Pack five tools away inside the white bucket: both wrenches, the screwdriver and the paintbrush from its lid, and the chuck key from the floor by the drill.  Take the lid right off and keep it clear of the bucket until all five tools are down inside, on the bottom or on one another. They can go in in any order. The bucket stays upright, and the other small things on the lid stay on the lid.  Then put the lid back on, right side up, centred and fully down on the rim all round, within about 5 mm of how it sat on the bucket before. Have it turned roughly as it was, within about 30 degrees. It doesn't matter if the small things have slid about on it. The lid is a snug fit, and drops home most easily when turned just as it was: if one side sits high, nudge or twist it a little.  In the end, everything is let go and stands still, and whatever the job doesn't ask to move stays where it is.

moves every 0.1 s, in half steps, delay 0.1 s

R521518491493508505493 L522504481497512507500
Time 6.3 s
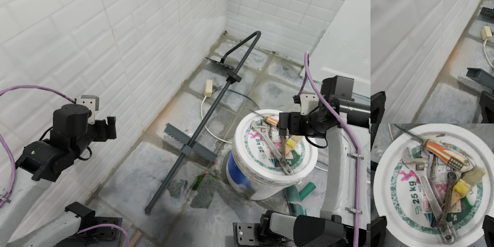C557 R587648342502590543600500495090 L433647350504553584600500495090

R542538484485518508493 L541508460492526513500
R557554478478524513489 L555510444489536520494
R557560474474524516492 L552506436489536522494
R552558470474522518489 L547500435491536523493
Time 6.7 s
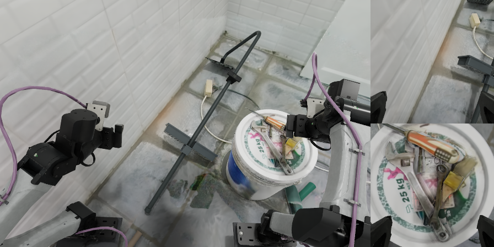C557 R596655340504594535598503481076 L443650343516559579597506476085

R548556467474520518492 L544498437491534523500
R548556467475520520489 L542502438492534525495
R546556467475520520492 L540504440492532525500
R546556467475520520489 L542506441492532527495
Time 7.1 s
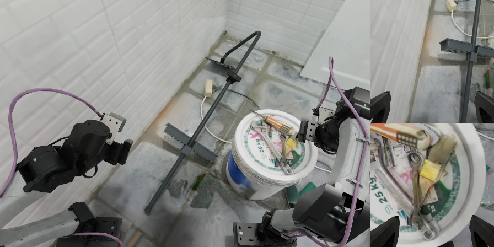C557 R605663337501597524595507468064 L452650333527564572589512457079

R546556465475520520493 L542508443490532528500
R544558466475520520490 L542510443490532528494
R544560466474520518493 L540508444491530523500
R525540474482512513500 L521504465494518517500
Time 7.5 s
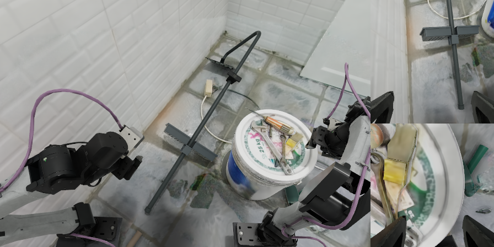C557 R615673333495599513589510455051 L462652323532572561574520436073

R511540478487508510500 L518500467496516515500
R504540483491506505500 L518498471496514513500
R504546485491506505500 L525500466496518513500
R507532489493504505500 L515500478497510508500
